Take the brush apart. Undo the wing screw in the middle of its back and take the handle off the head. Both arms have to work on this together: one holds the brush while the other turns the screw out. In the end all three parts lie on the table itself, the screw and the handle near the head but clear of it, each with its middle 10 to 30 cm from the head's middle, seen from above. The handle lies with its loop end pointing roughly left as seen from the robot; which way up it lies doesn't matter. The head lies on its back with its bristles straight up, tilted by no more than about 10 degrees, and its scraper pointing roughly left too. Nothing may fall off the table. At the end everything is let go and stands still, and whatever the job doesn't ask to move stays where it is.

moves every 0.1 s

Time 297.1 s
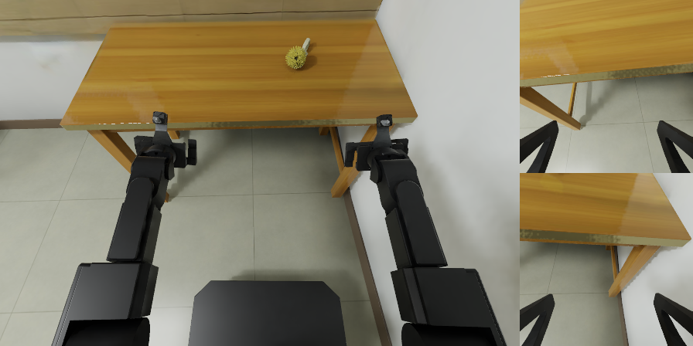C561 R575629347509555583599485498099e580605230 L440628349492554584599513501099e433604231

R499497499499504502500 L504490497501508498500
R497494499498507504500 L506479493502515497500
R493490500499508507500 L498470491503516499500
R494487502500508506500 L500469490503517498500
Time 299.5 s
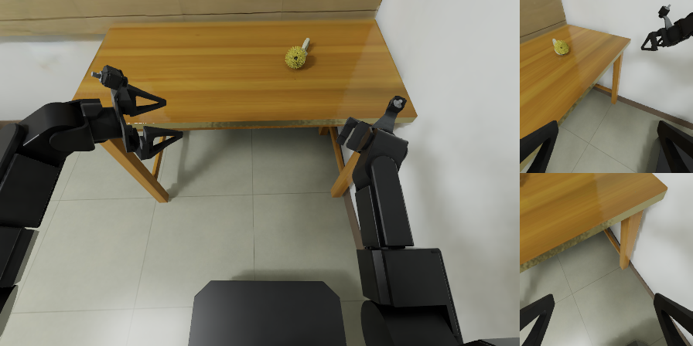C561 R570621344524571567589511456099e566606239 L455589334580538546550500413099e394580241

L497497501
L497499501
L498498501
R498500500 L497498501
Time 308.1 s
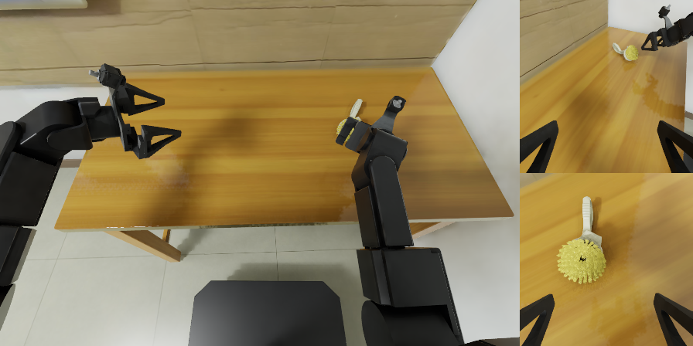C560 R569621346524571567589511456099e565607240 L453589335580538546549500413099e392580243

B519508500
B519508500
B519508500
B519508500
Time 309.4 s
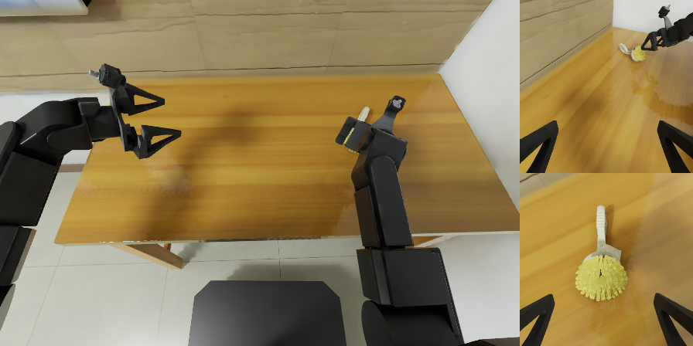C560 R565621344524570567589512455099e560605238 L450588335581538545548500412099e388579244

R500521514
R505522514
R505520513e508496512
R508517511e509496512
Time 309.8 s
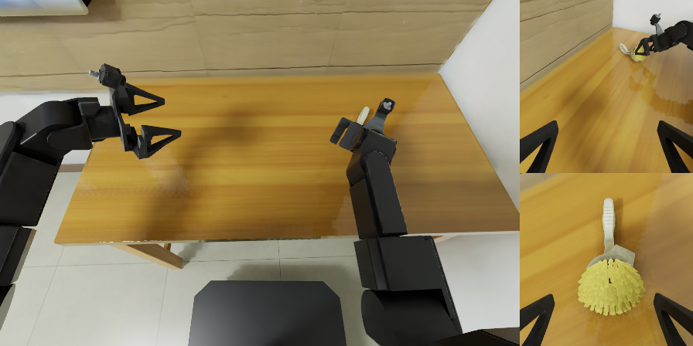C560 R565627350522570567589513456099e561604242 L450588335581538545548500412099e388579244

R510513510
R504509506
R503508505
R504507505
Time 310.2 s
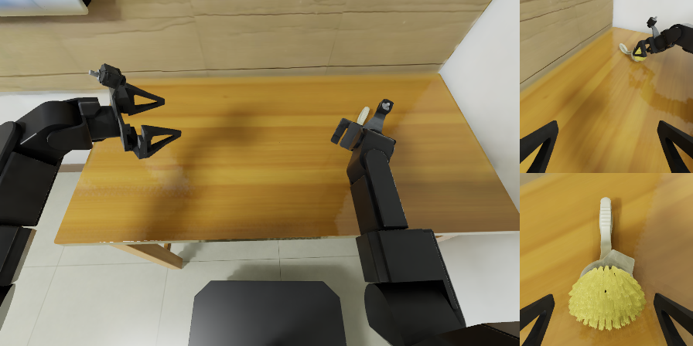C560 R566630352523571567589512456099e562604244 L450588335581538545548500412099e388579244

R504508506
R504507506
R505508506
R505508505e507497506
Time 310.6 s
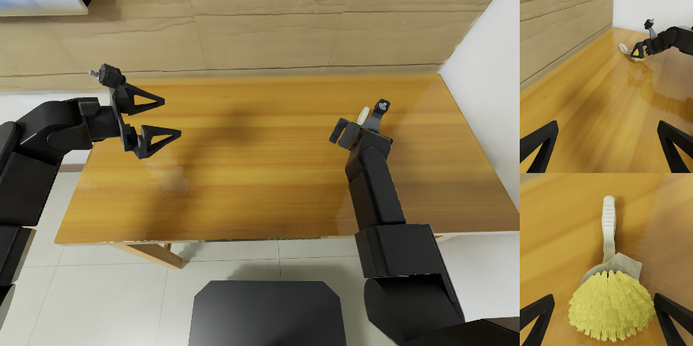C560 R566632354522571567589513457099e562603246 L450588335581538545548500412099e388579244

R505505503e507497505
R506502501
R502501501
R502501502
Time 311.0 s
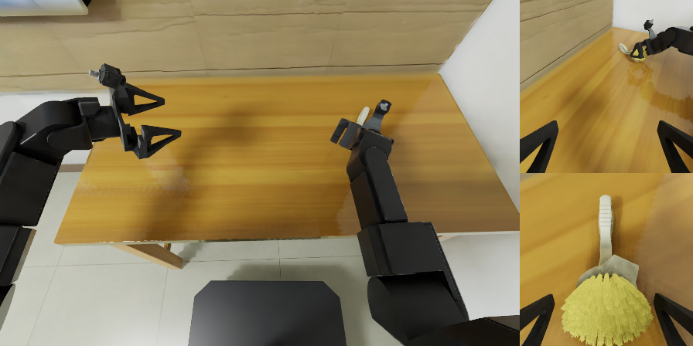C560 R567633354523571567589512456099e564603247 L450588335581538545548500412099e388579244

R502501501
R502501501
hold
hold
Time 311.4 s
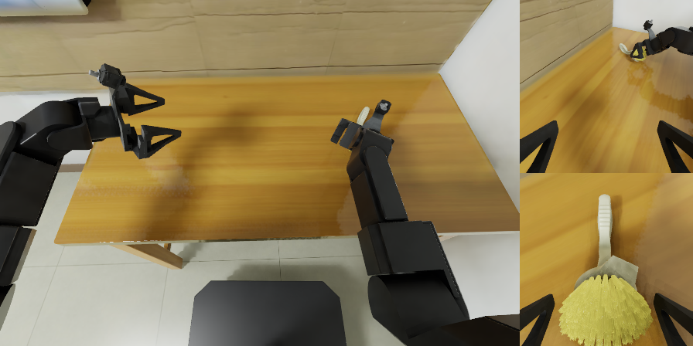C560 R568633355523571566589512456099e564603247 L450588335581538545548500412099e388579244

hold
hold
hold
R500500500500499500460 L500499500500500500460
R500500500500499500460 L500499500499500500460
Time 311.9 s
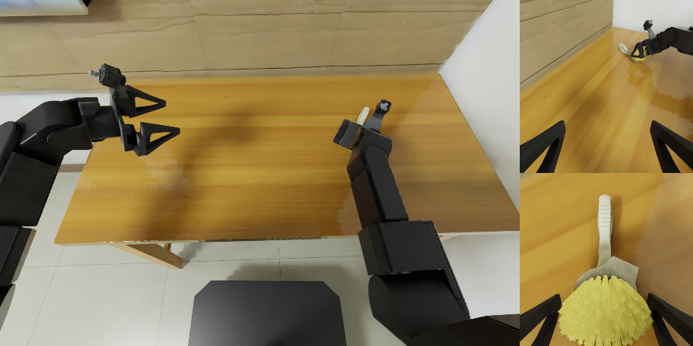C560 R568633355523571566589512456079e564602247 L450587335581538545548500412074e388579244

R501500499500500500460 L500499500500500500460
R500500500500500500460 L500500500500500500460
R499500500500500500460 L500501500500500500466
R499500500500500500460 L500501499500500500482
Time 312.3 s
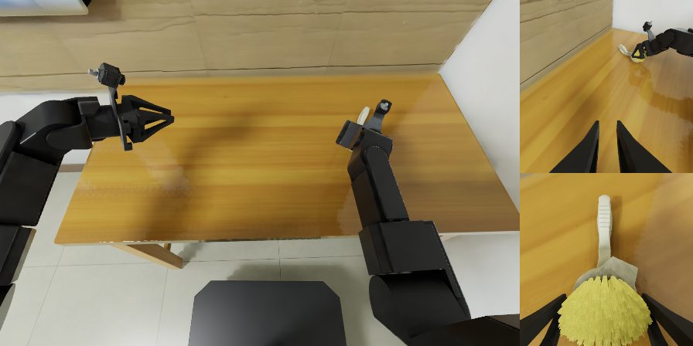C560 R568633355523571566589512456073e564602247 L450587335582537545548500412015e388579244

hold
hold
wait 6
R500484500506497501490
R500468500512494503490
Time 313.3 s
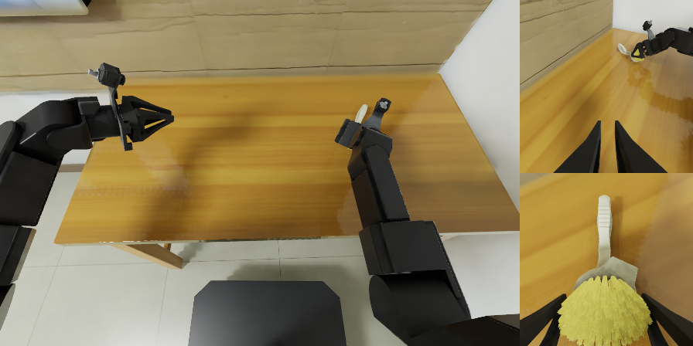C560 R566630356519568571591516461073e565603246 L450587335581537545548500412013e388579244

R496451495521492504490
R493450485525491505490
R482459475525490506490
R476462473526490506490
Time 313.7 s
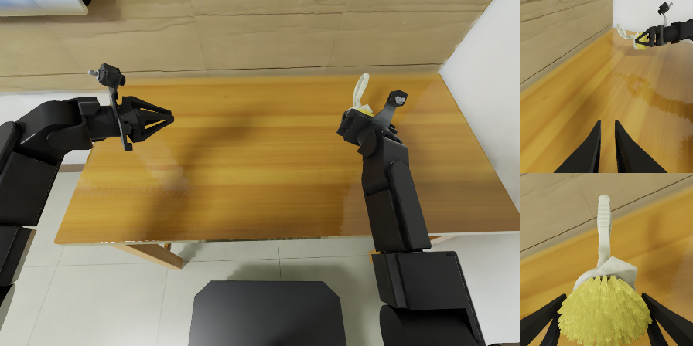C560 R558610354502538592593533484073e567605234 L450587335581537545548500412013e388579244

R471466472525490506490 L506494500500505499500
R469468472524490506490 L513489500500509499500
R464471471524489507490 L520480504500513498500
R462472471524489506490 L523476505501516497500
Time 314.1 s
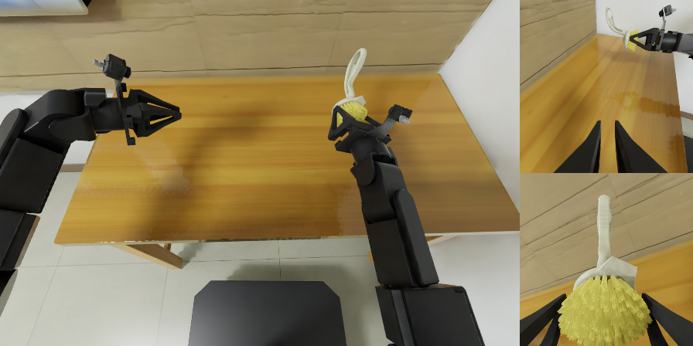C560 R545595345487499599590541512073e567606223 L457582333588534532534499406013e388576251

R461476471523488506490 L524478506501517498500
R462477472523488507490 L524479506499516497500
R466481475523488506490 L525479506499517497500
R469487477522488505490 L527479505500517497500
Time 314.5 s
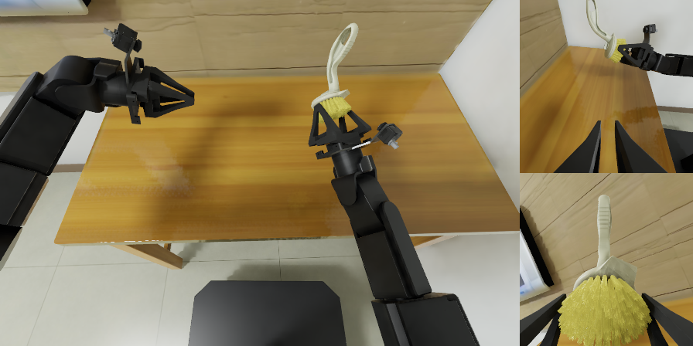C560 R530581335473459587581538543073e567606221 L466573334595530508509498400013e389568266

R473491481521489504490 L529479507500517497500
R474488485522489505490 L530479504500517496500
R479484491524488504490 L530480506500516497500
R483484494525488504490 L531480504500517497500
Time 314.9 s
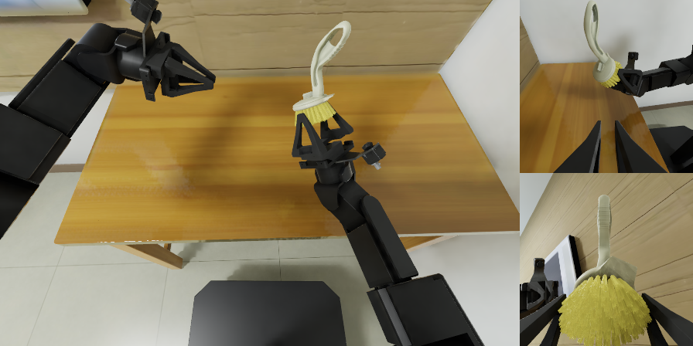C560 R520574328465428561570523568073e570605229 L478564333596524484484499401013e396560282

R488490497524489504490 L534481503500517498500
R489492498523489504490 L537482502500516498500
R491494500520490503490 L538490498499512499500
R493494500517492503490 L539495496499508499500
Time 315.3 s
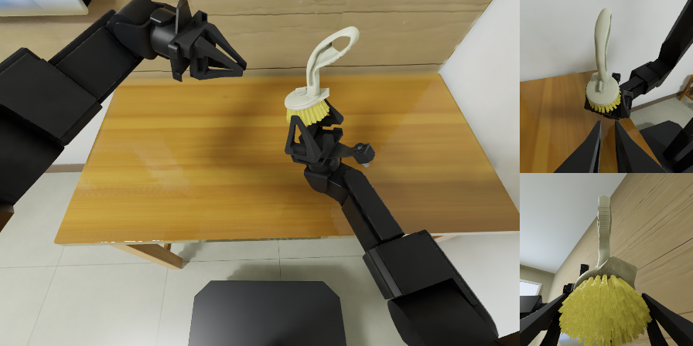C560 R516569325465410527558501581073e572602245 L491559332591522466465500406013e406552294

R494497500512494502490 L534500492500504499500
R494498500509495501490 L530502491
R497499501504497500490 L522501489
R498499502 L518499490
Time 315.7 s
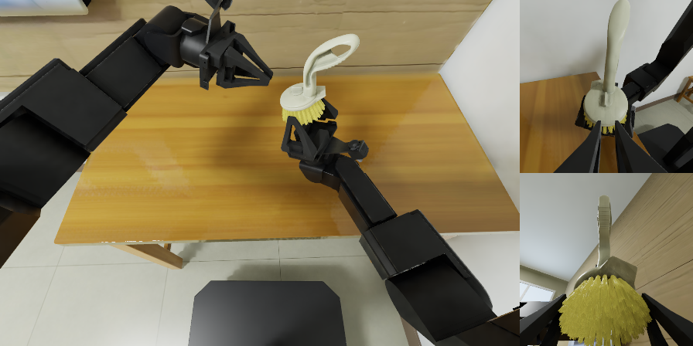C560 R514569325465408515553493584073e572599252 L501561329591522464464499407013e411556296

L511496495
L506495497
L503496499
L502496499
L502497499
L502496499
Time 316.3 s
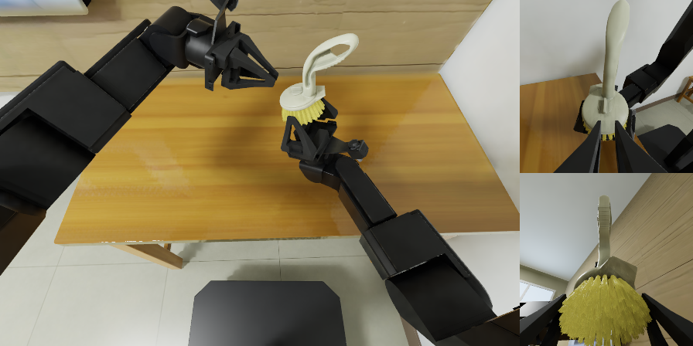C560 R514569325465408515553493584073e572599252 L503561329591522464463499407013e412557296

L502497499
L502498499
L501498500
hold
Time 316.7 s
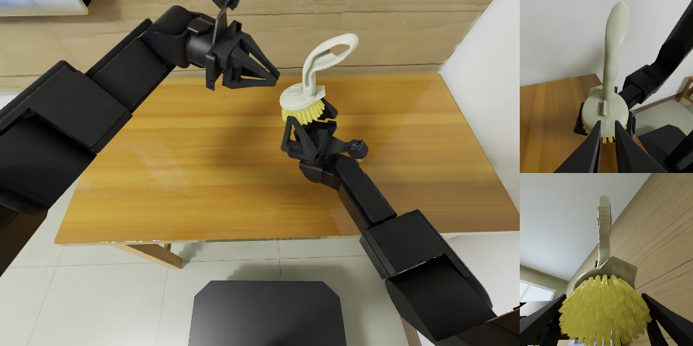C560 R514569325465408515553493584073e572599252 L503560328591521464463500407013e413558296

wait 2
L506500500500501500500
L511501499
L514502498500502500500
L510503498
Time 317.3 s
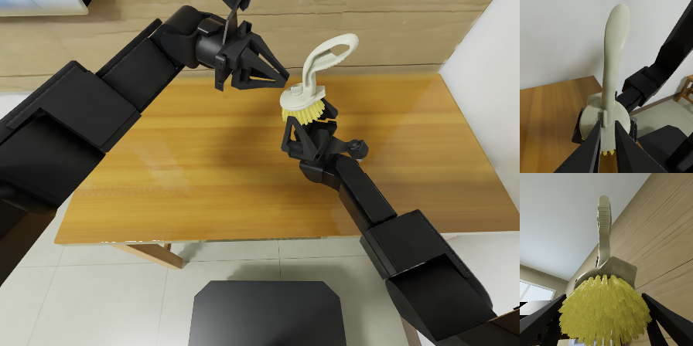C560 R514569325464408515553493584073e572599252 L507560327590521461461501408013e416558297

L507504500
L505504500
L505505499
L506507498
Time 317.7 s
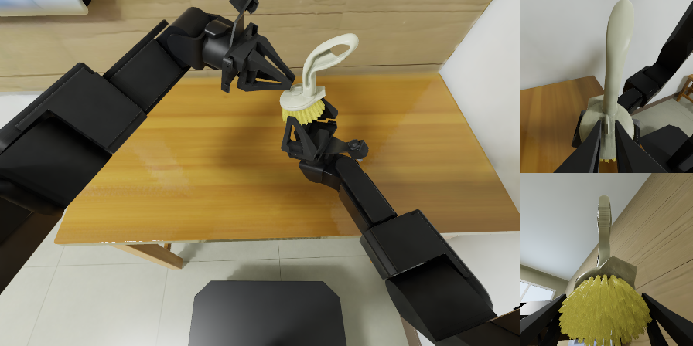C560 R514569325464408515553493584073e572599252 L509561327590521462461501408013e417559297

L505506499
L503504499
L500503500
L499502501
L499502501
L499502500
L499502500
L499502500
L499502500
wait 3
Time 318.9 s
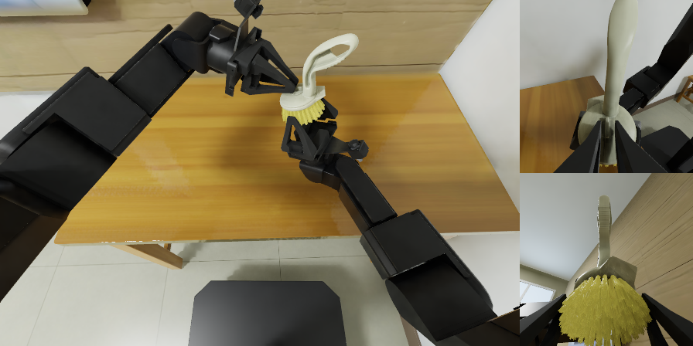C560 R514569325464408515553493584073e572599252 L511562326590521462461500408013e418561296

L500501500500500500487
L499499501500500500487
hold
hold
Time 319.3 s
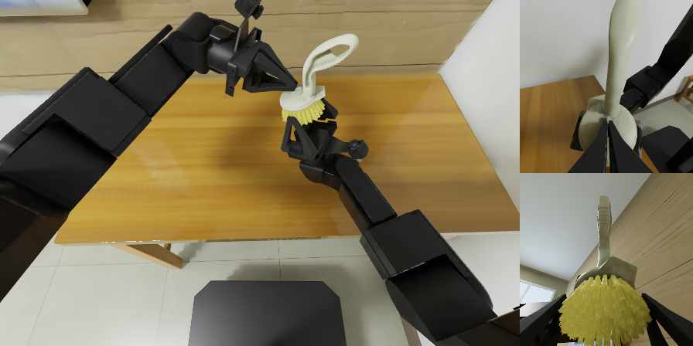C560 R514569325464408515553493584073e572599252 L511562326590521462461500408001e418561296

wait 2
L499496501
L498495501
L497494501
L496492502
L497492502498493501499
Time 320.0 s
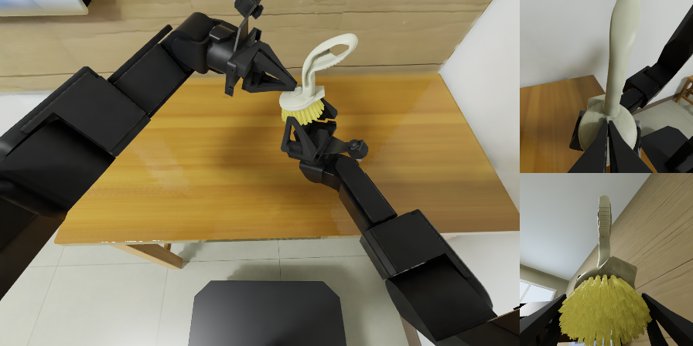C560 R514569325465408515553493584073e572599252 L511562327590522463463498407001e417561296

L497492502495485502499
L495492499495483501499
L495491498495483500499
L496491497496483501499
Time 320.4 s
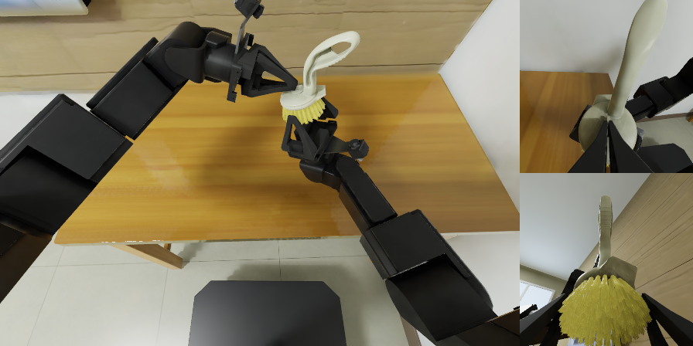C560 R514568325465408515554494584073e572599252 L511562327596523483486487402001e411567288

L496492498496483501499
L496491497496483501499
L496490497495483501499
L496490498495483502499
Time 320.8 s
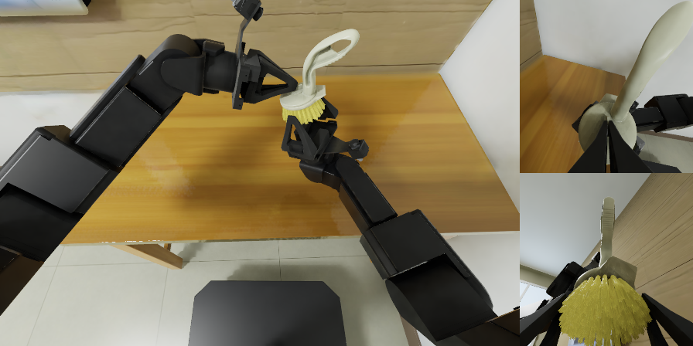C560 R514569325465408515553493584073e572599252 L511562327596527506512476404001e407573280

L496490498496483502499
L496490498497483501499
L496489498497483501499
L498489499496483501499
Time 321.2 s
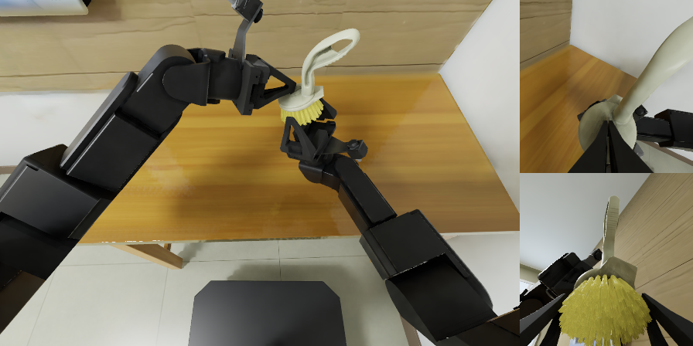C560 R513569325464408515553493585073e572599253 L510562326590534527537470412001e407578275

R502499501 L499488499496483501499
R502499501 L500488499496483500499
R502499501 L500487499496483500499
R502499501 L500489500496482501499
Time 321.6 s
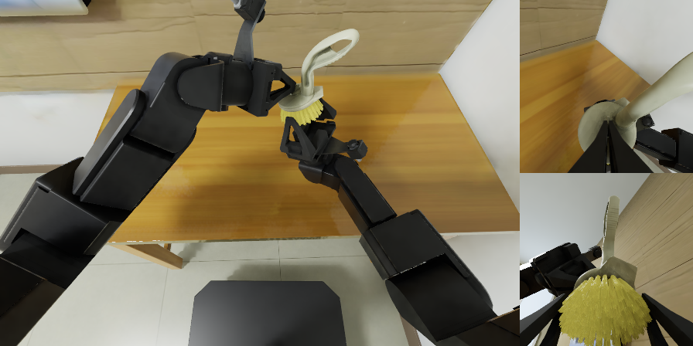C560 R513569325464408515553493585073e572599253 L510562327579542545560464429001e414582274

R502499501 L501489500496483501499
R502499500 L501490499496483500499
R502499500 L503492499496484501499
R502498500 L505496497497493501499
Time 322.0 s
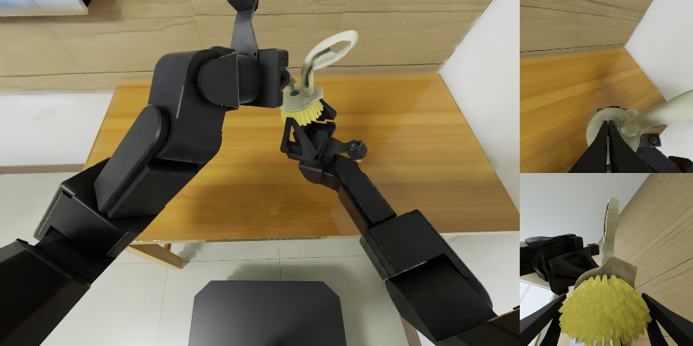C560 R513569325464408515553494585073e572599253 L508559328564547561577462449001e422584277

R501498500 L510496494
L503496498
L501494500
L500500500
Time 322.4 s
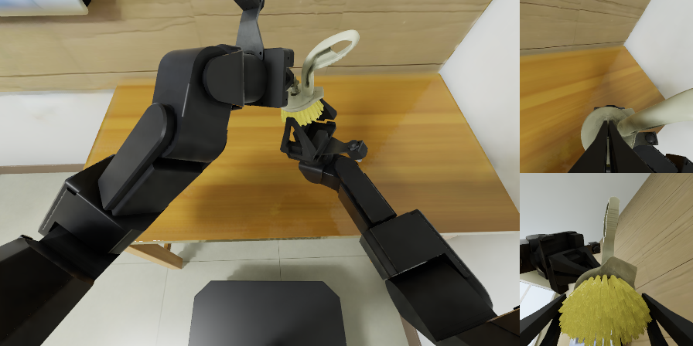C560 R513569325464408515553493585073e572599253 L509559327564548560577462449001e424584279

L500500500
hold
hold
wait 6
L496495502
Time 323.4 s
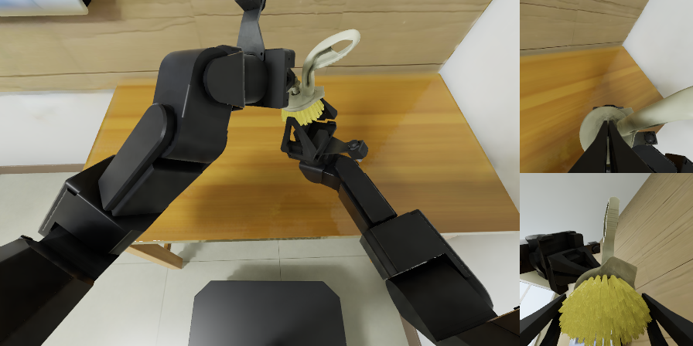C560 R513569325464408515553493585073e572599253 L509559327565548560576461448001e423584279

L493490503
L494490503
L498491502e498493508
L490491497e490492503
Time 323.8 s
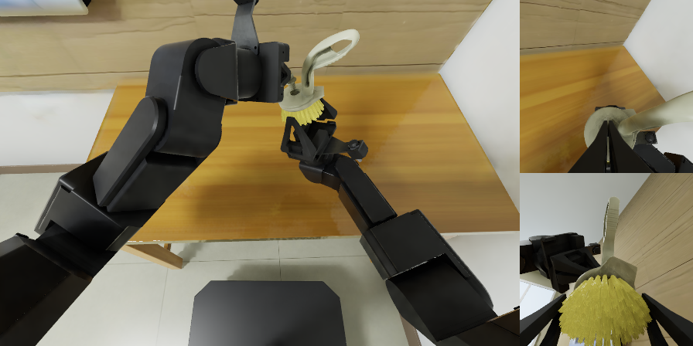C560 R513569325464408515553493585073e572599252 L507558328564548559576461449001e421582279

L480489494
L461491488501500503499
L448494484499500504499
L447514486496500509499
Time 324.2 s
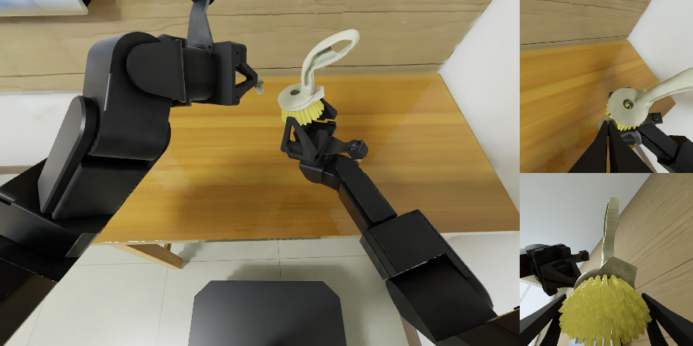C560 R513569325464408515553493585073e572599252 L491557324562553557578463449001e408578274

L454533490493501514499
L465548493490502517499e459479479
L466552497490501518499e464476485
L470559498488502520499
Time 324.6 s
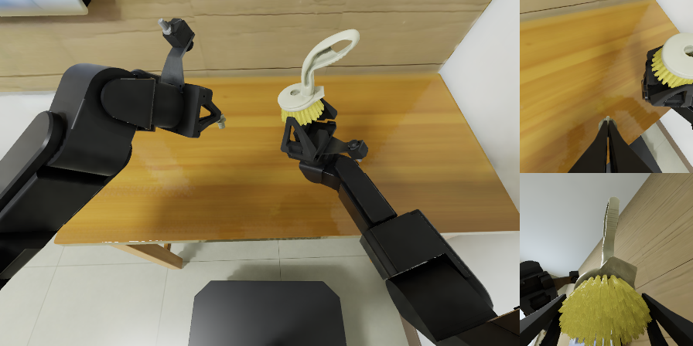C560 R513569325464408515553493585073e572599253 L477574321550572548583476450001e392572265

L473559499488502518499
L477563498487502518499
L476564500488501519499e493488504
L487565502489501516499e502494511
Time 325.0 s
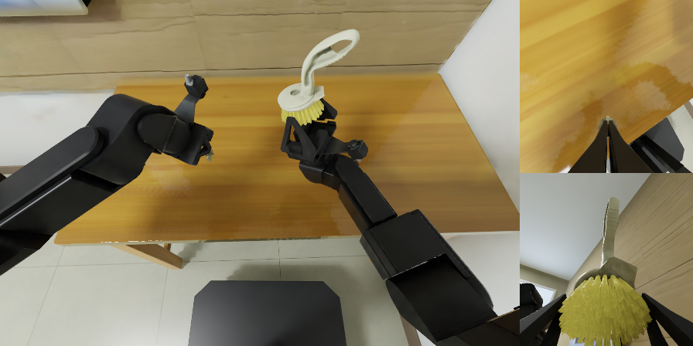C560 R513569325464408515553493585073e572599253 L469599319532589533585488449001e389569265

L492563505491502516499
L506561508493501512499
L522559509494501508499
L527551508496501505499
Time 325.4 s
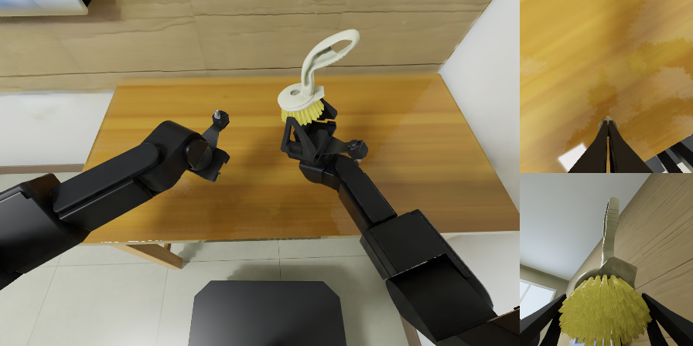C560 R513569325464408515553493585073e572599253 L471621321519595525586497449001e396572269

L522545507497501505499
L515533506498501505499
L513526505498500503499
L509516504
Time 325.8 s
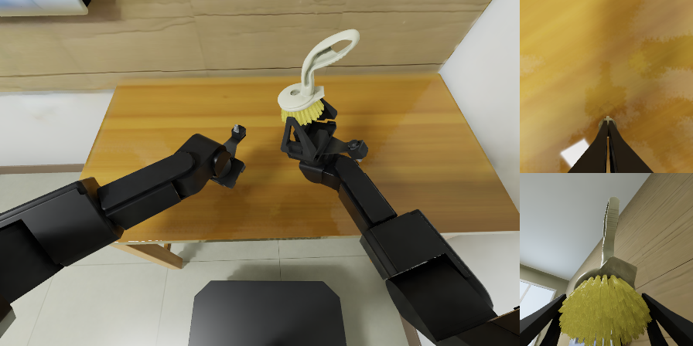C560 R513569325464408515553493585073e572599253 L476633323515596522586499449001e404577272

L504512502e506499506
L502508500e503497506
L501506500
L500501505
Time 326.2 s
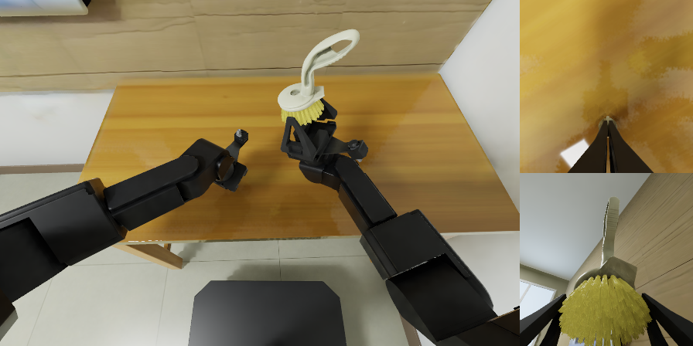C560 R513569325464408515553493585073e572599252 L477636322515596522586499448001e405577273

L500501503
L501500503
L501500502
L501501502
L501501502
L500501502
hold
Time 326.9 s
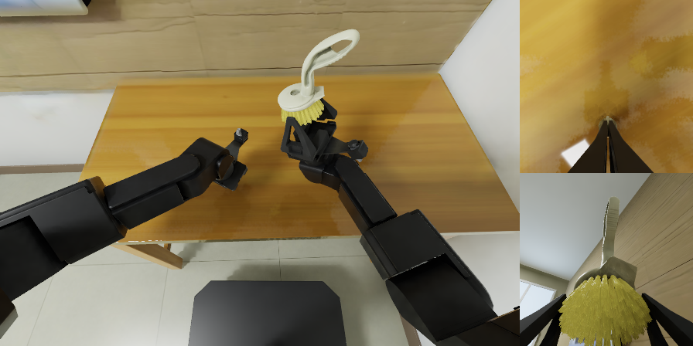C560 R513569325464408515553493585073e572599252 L477636323514596523586499448001e405577274

hold
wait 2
L501501499500500501540
L501501499500500500540
L502499500500501500535
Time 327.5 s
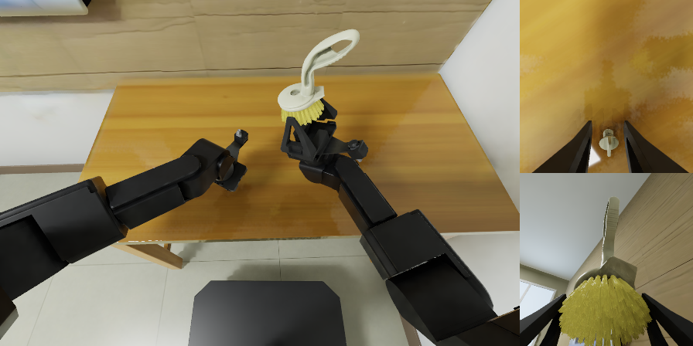C560 R513569325464408515553493585073e572599252 L477637323513597522586500448036e405577274

L502497500500501499515
L502497500500500499505
L501497501
L501498500
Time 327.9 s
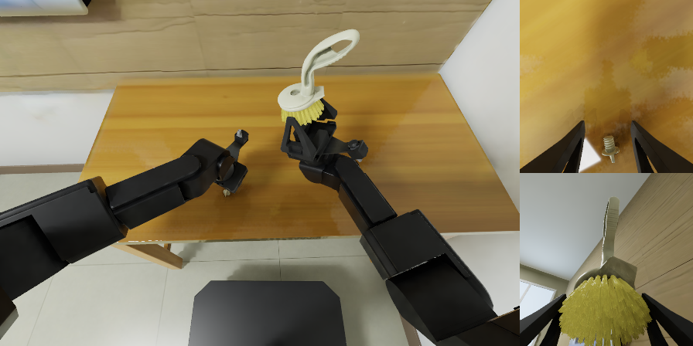C560 R513569325464408515553493585073e572599252 L477637323513597522585500448045e404576274

hold
L497483500501504498500
L493468501501507497500
L489445506504512494500
L487433511506516491500
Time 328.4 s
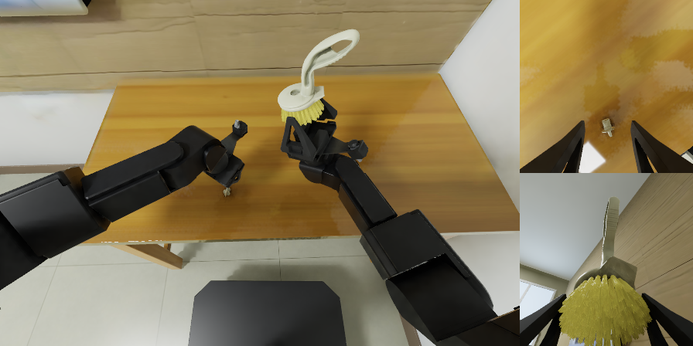C560 R513569325464408515553493585073e572599252 L477624322524595519577493436045e399571275

L492427512507520489500
L495428511507521489500
L497430512508522489500
L497431512507522489500
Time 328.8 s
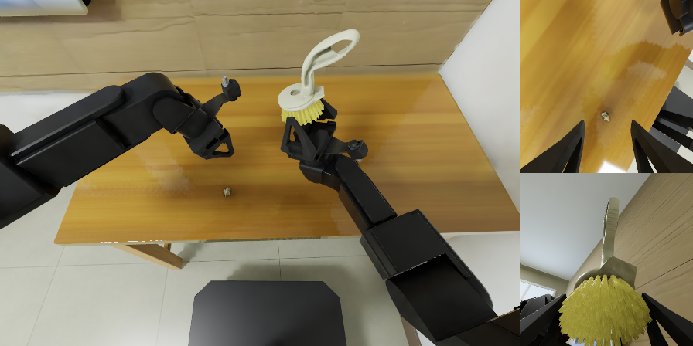C560 R513569325464408515553493585073e572599252 L478597324547588511548486413045e389557277

L496432514507521489500
L495434517507520489500
L495436517506520489500
L497437518506520489500
